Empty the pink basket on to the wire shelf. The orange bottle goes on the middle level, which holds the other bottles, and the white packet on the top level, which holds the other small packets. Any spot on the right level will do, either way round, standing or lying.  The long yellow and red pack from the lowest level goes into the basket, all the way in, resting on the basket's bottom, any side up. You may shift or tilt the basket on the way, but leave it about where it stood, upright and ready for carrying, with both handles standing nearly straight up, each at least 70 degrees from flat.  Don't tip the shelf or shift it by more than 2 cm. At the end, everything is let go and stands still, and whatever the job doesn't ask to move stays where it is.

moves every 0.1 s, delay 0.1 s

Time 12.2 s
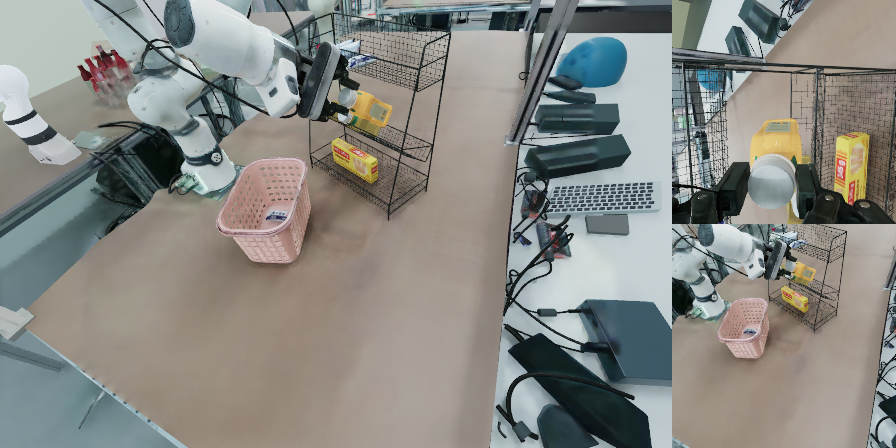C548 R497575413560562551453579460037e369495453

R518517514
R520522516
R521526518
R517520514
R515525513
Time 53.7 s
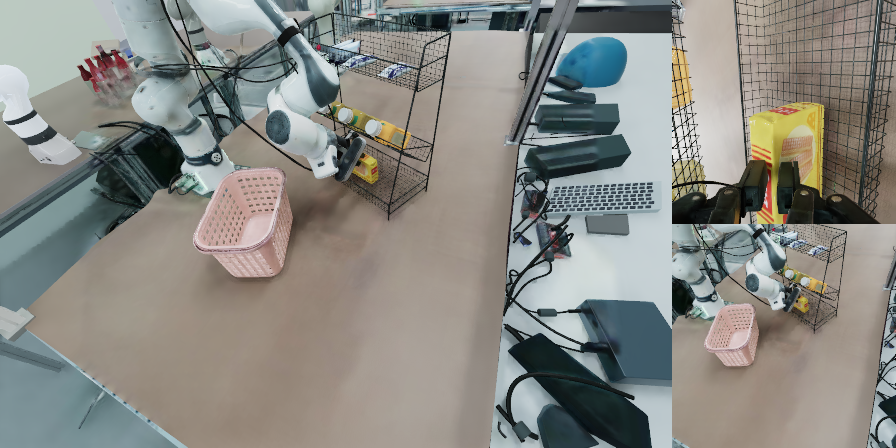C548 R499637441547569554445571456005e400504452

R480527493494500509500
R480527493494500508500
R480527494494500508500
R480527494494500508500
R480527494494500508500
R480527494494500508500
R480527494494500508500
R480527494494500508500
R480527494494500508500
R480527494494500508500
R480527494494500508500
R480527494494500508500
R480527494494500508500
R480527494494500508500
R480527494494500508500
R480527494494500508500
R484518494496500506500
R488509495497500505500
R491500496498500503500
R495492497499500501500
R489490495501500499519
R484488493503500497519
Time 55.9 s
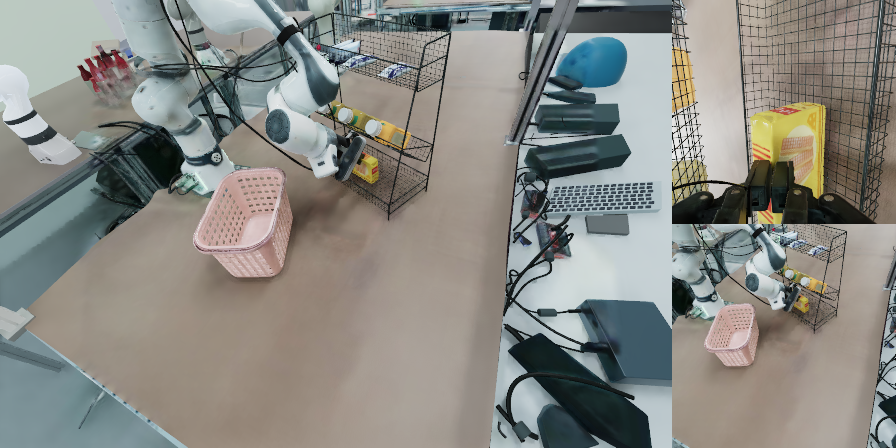C548 R499637441547569554445572456001e400504451

R482488493503500496517
R480489494504500495535
R480490497503500496528
R481490499503500496525
R483491501503500496521
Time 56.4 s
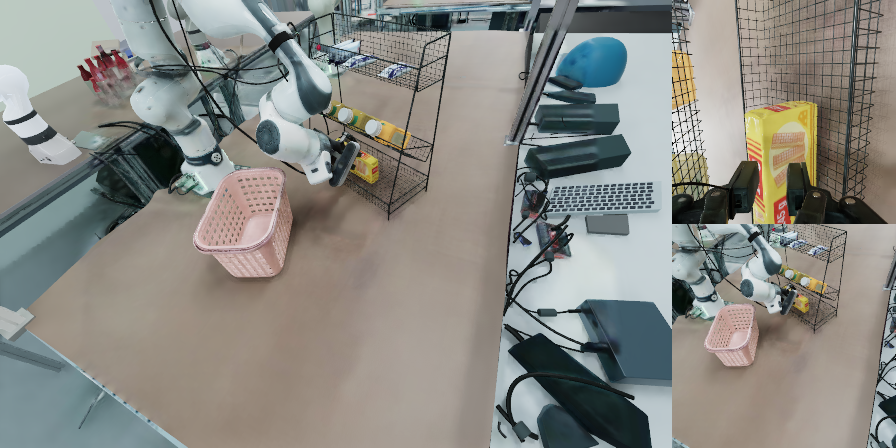C548 R495636438550565557448575459030e398504449

R484490501503500496514
R484491500503501496507
R485491500502501496500
R487491501501501497500
R490490502
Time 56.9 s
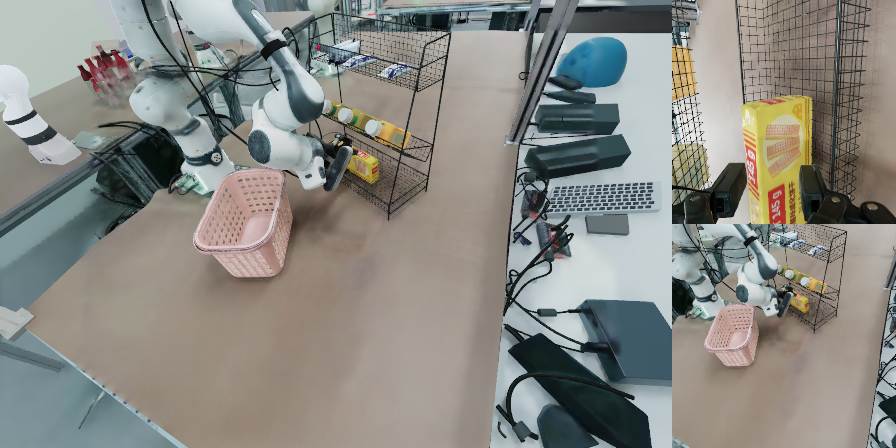C548 R492636437552562559451578462044e398503448

R492490503
R493490504
R493491504
R492491504
R493492503
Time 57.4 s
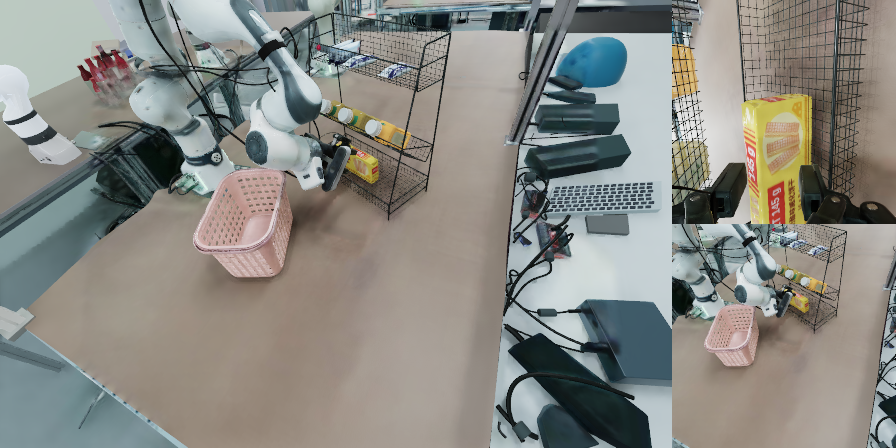C548 R491636437552562559451578462044e397503448

R495493502
R497496501
hold
R501502501
R501503501
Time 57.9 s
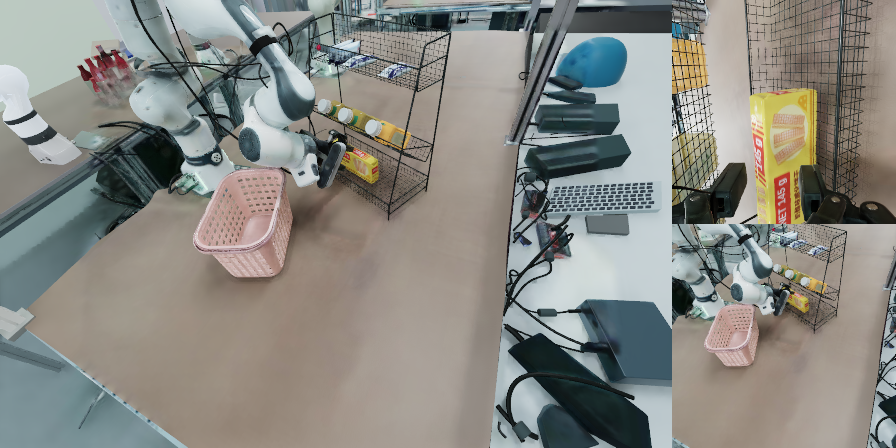C548 R490633438554560559452579462044e393501449

R501504500
R501504498
R501504497
R501504497
R501504498
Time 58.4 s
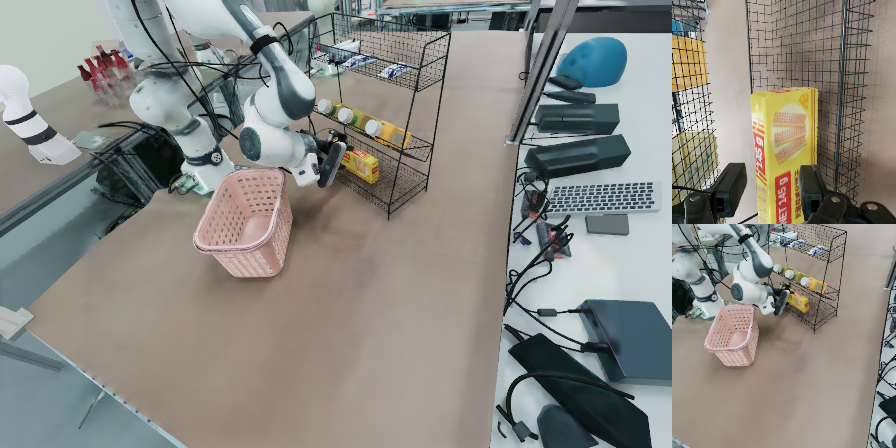C548 R490633438554560559452579462044e394501449

R501504499
R501503499
R502503499
R502501498
R503501498
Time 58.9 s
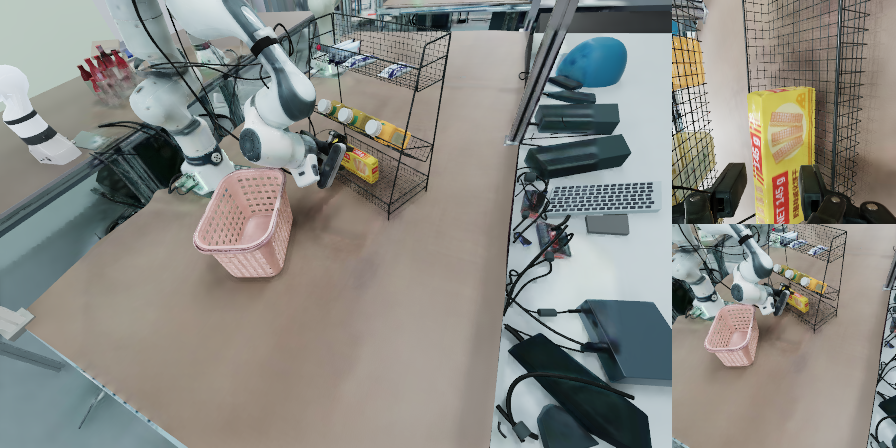C548 R489634438553561559452579462044e394502449

R502500499
hold
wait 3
R509505506500499500500
R517509512
R525514517500498500495
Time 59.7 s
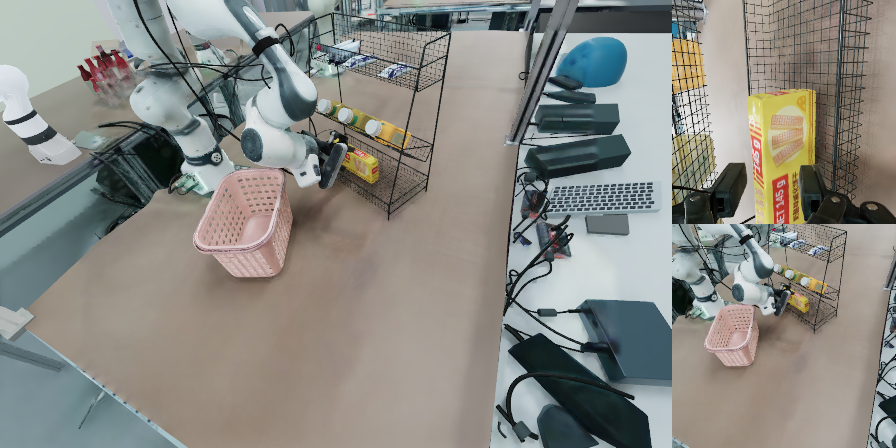C548 R491634439553561559452579462044e396503449

R529518519500498500495
R526520515500499501495
R521521510
R514520504
R509519501
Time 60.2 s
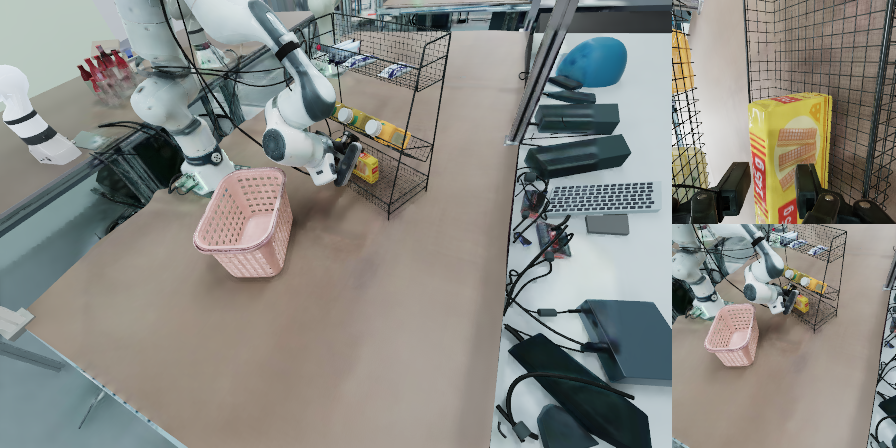C548 R499639445551561561452578461037e402506450

R505514498
R502511497
R499512495
R497512493
R495512491500501500500
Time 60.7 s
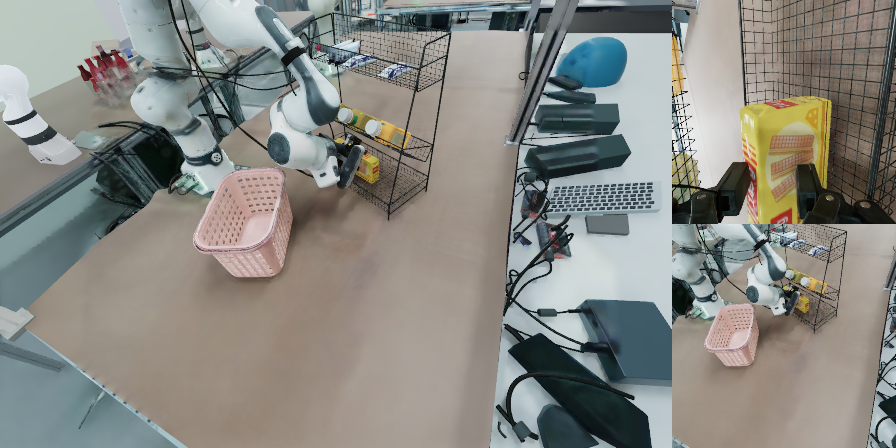C548 R500641446551561561453579461038e405507449

R492512489
R489512487501501499500
R486513485
R484510484501501500492
R482508483501501500492
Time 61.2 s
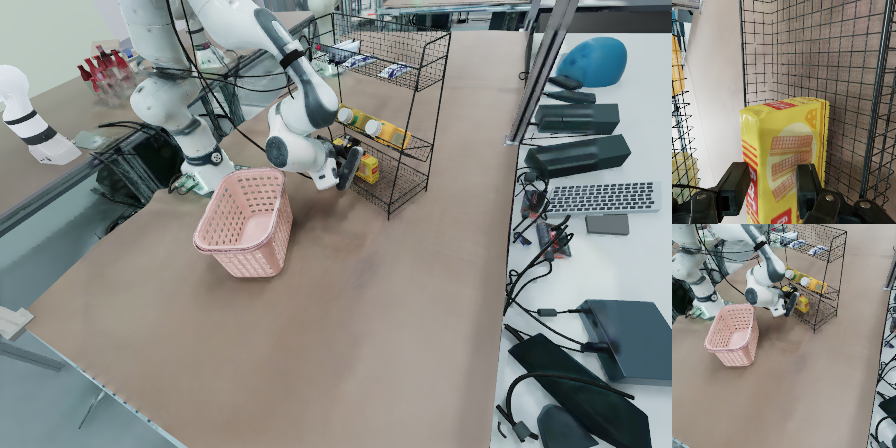C548 R499641444552559562455580461036e405508448

R479509481500501501494
R475513478
R477513481
R476512482499501502492
R477510484499501502492
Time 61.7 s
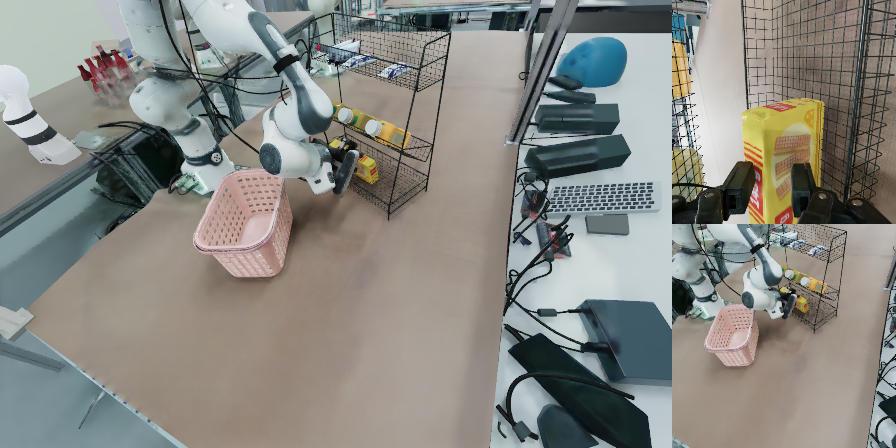C548 R497640441554557562456582463029e404508447

R476509485498501503493
R477512486498500503500
R478512488498500503500
R478511489498500503500
R478510490499500503500
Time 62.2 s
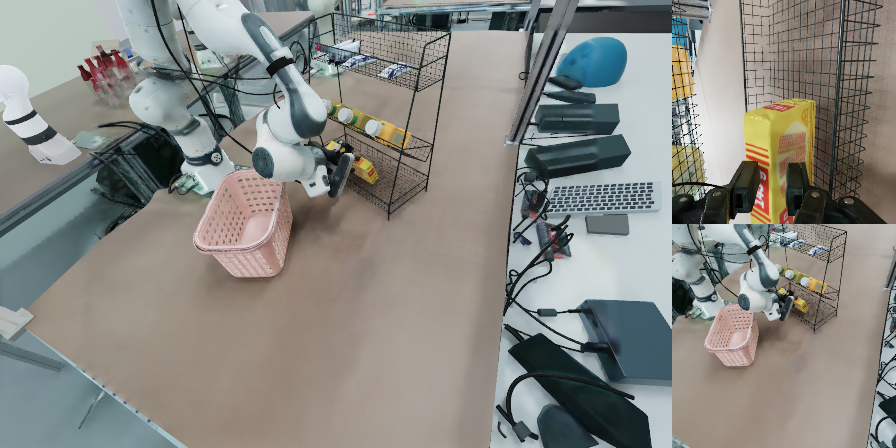C548 R494640438555556562456582464022e403507446

R480509491499499503500
R482508494
R485507497
R487506500
R489506501
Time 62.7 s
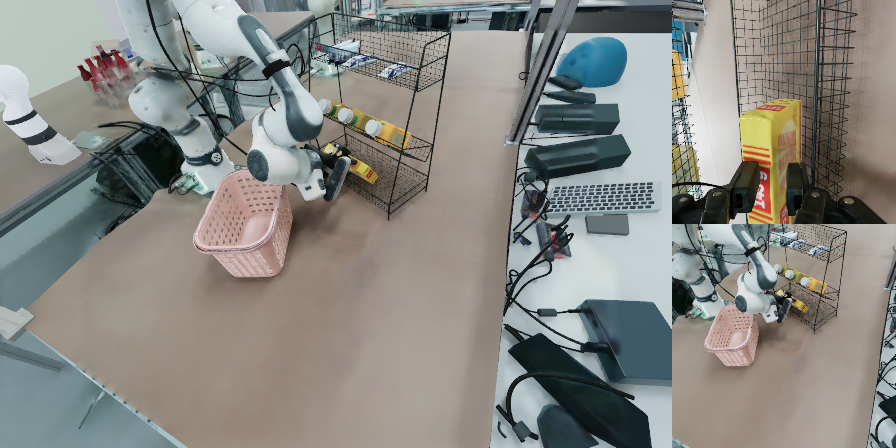C548 R492640435554557561455582463022e403507445

R489506502
R490505502
R492504504
R495502504
R495502504
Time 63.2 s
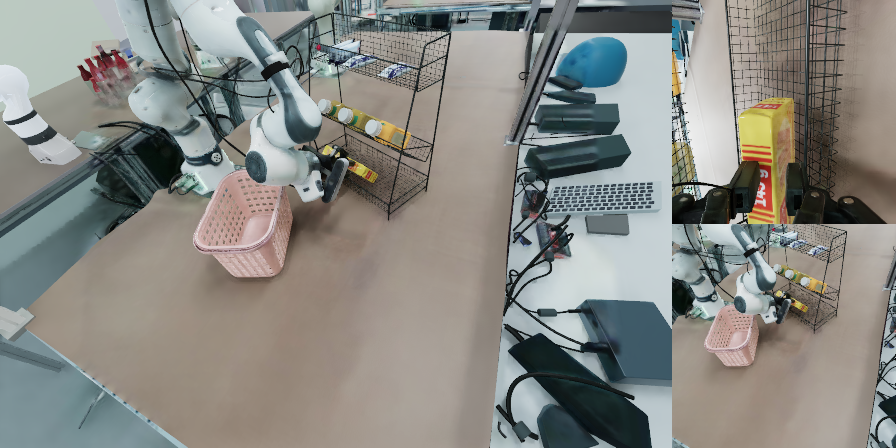C548 R490641435554558561455581463022e402507445

R496502504
R496502503
R496502503
R496501503
R496499503
R501495505500499500511
R505492507500499500511
R509490510499499501520
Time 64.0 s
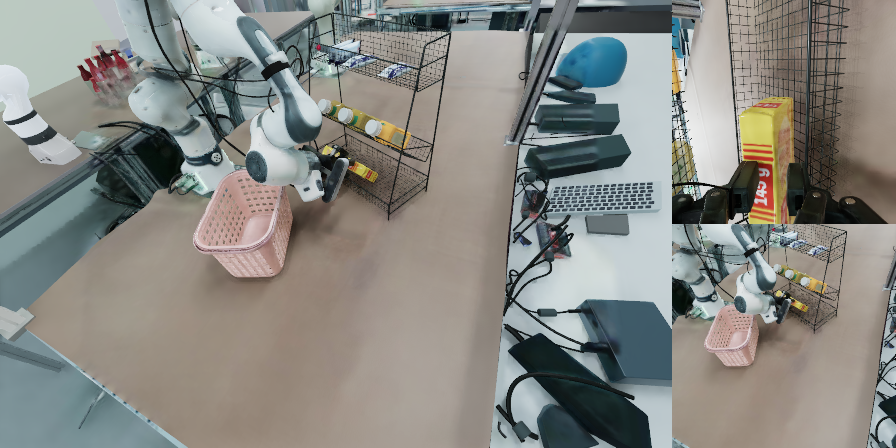C548 R491641436553558562455581463030e402507445

R511490510498500503512
R512491509497501505511
R512493507496502506506
R511495505495502507500
R512495503494502507500
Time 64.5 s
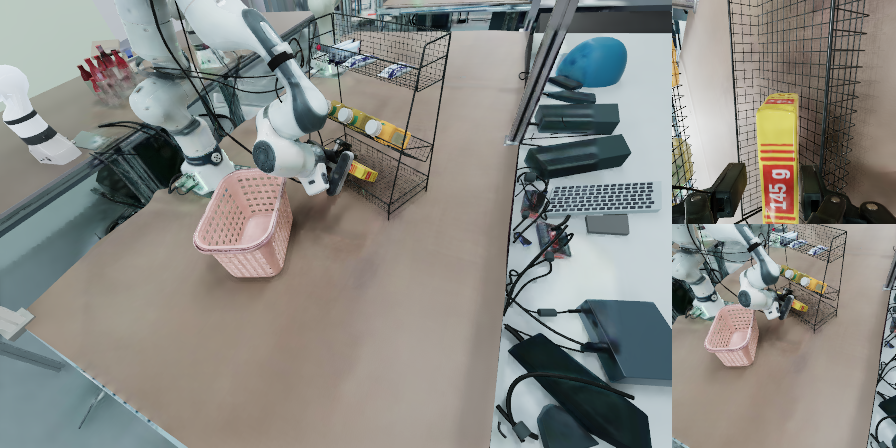C548 R492641440549563561452577458044e402506448

R512495502494503508500
R513496502494503508500
R513496502494503508500
R513497501494503507500
R511497499496503505488
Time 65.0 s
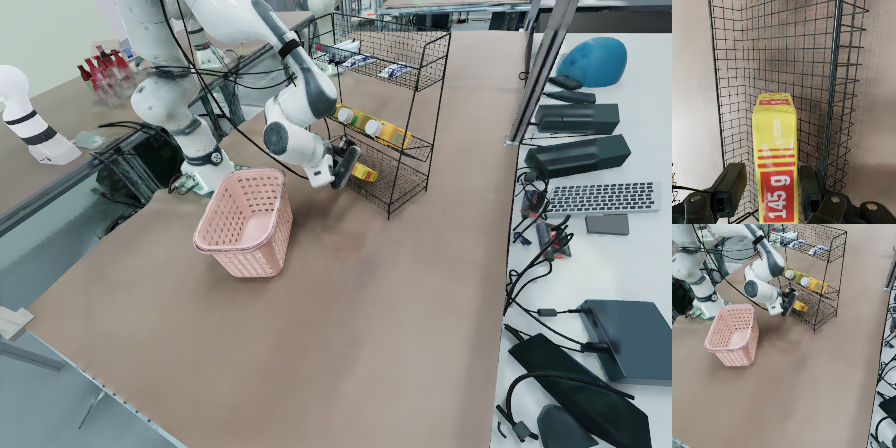C548 R493644441542572556446569452044e402505450

R508496497497503503488
R506496494499503502490
R507495495500504501466
R507495495500504501468
R507495495500504501469
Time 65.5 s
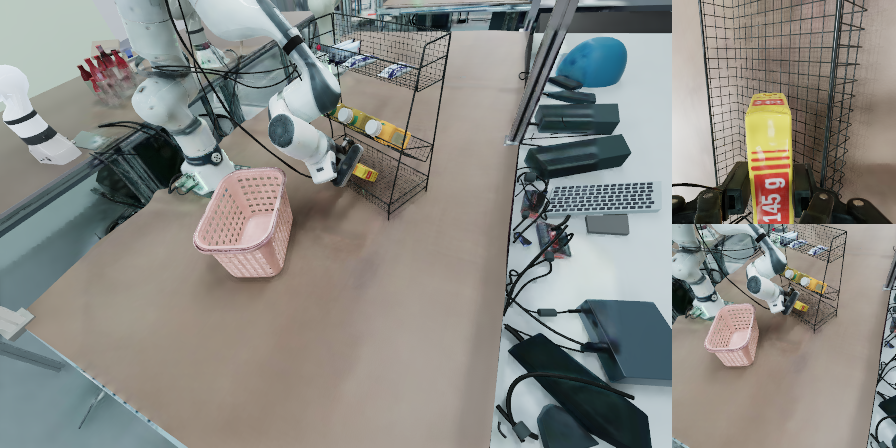C548 R493645441540575553444566450031e402505451

R507495495500504501470
R507495495500504501470
R507495495500504501470
R507495495500504501490
R507495495500504501490
R506495495499503501490
R506495495499503501490
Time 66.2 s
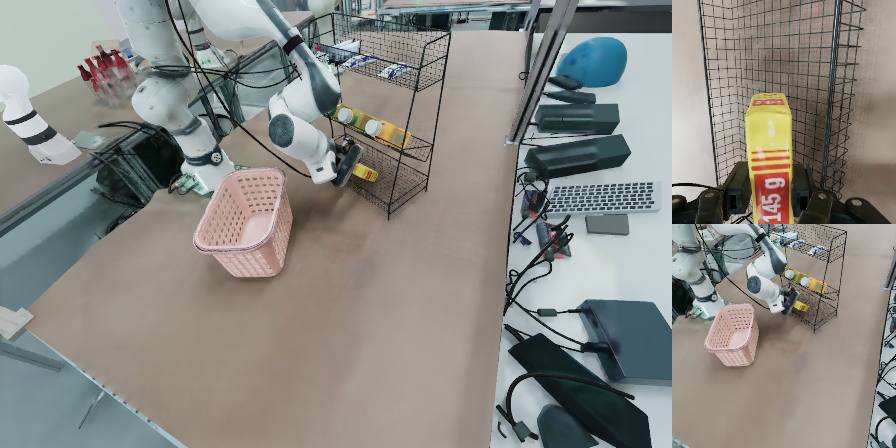C548 R493645441540575553443566450030e402505451

R506495496
R505496497
R504496498
R503496500
R502496501
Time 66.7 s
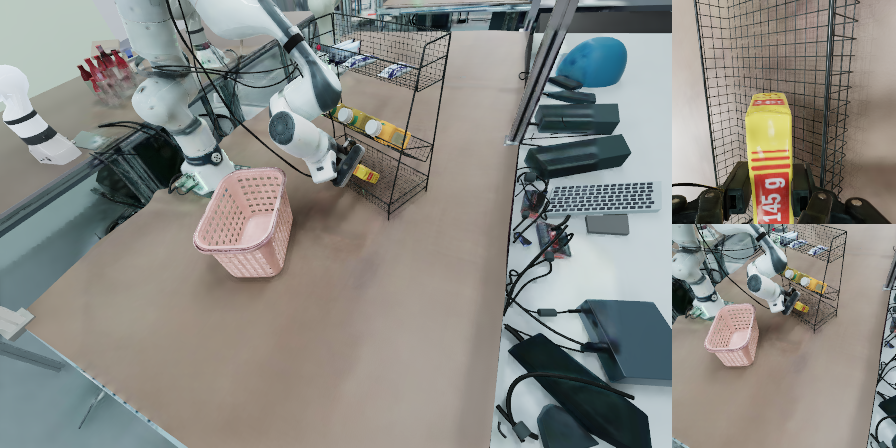C548 R495645439540576551441564451030e402505452

R502496503
R501496503
R501497503
R501497503
R500497502
R500497502
R500497502
R500498502
R499499502
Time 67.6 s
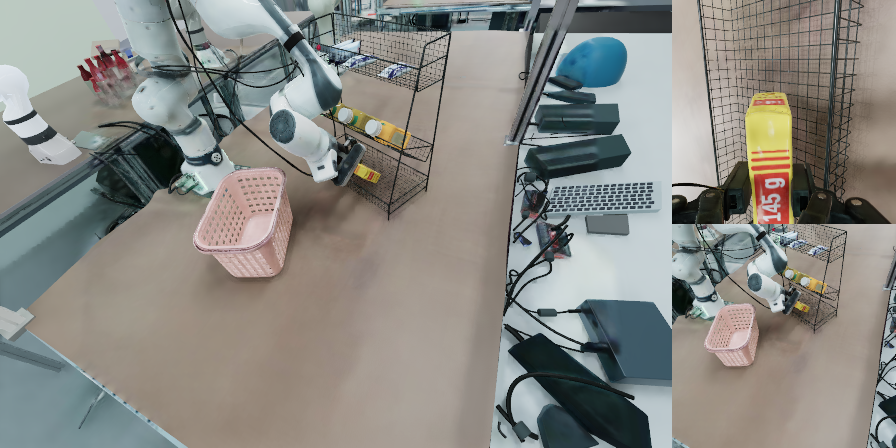C548 R495644439540576551441564451029e402505452

R499499502
R499499501
R499500501
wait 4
R496495496
R494491493
R489481487
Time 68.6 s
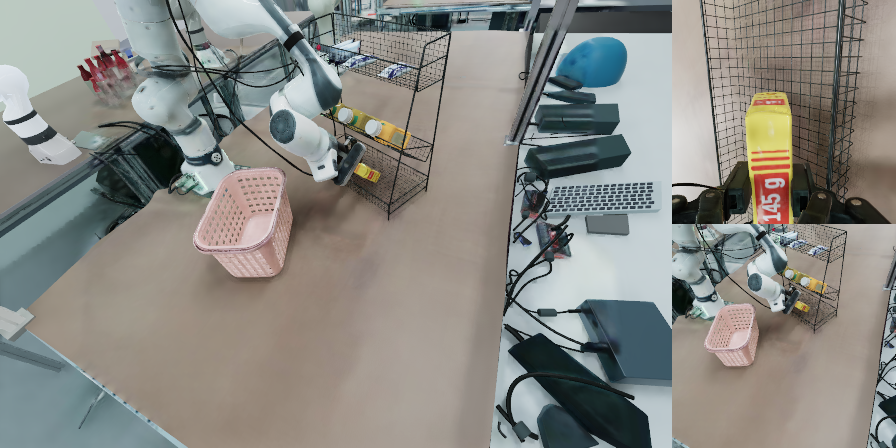C548 R495643439540576551441565451029e401504451

R484473482
R479464477
R476458475
R473454474
R471451473
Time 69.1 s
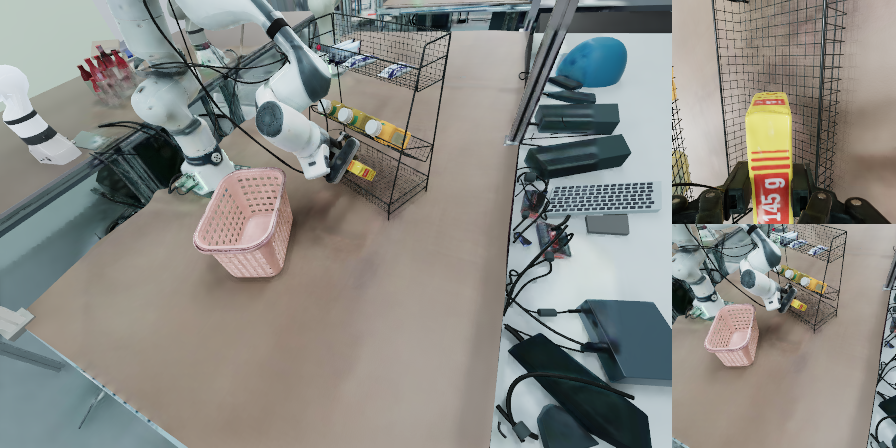C548 R490634432540576551441564451029e393501451

R470451473500502501490
R469452473500503502490
R466452472498506505490
R463452471497509508490
R461452470495513512490
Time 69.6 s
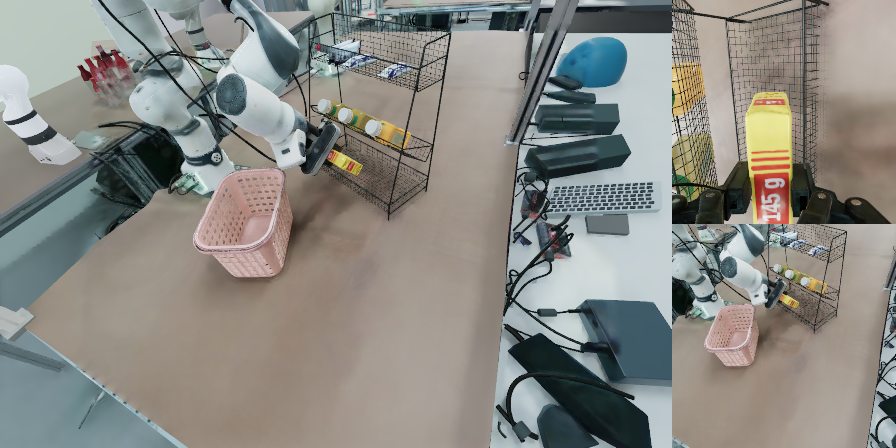C548 R479617420539578549437561452029e377496451

R459452470495516514490
R458452470494518515490
R458453469494519515490
R457457468493519516490
R458461467493519516490
